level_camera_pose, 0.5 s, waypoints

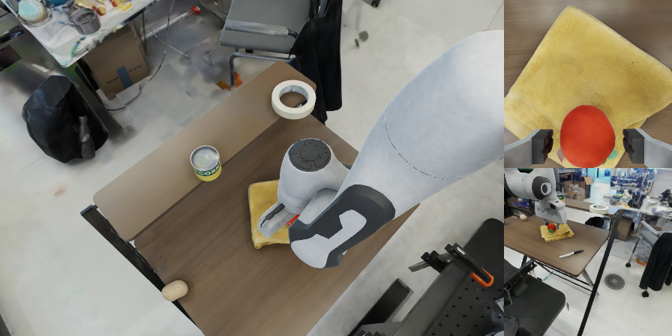R 91 750 265, 0 100 -1, 77 1 64, 63. Camera 812, -1 89 46, 100 1 0
R523687316500600499577501564063

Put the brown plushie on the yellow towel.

R517670313500600499571500570078
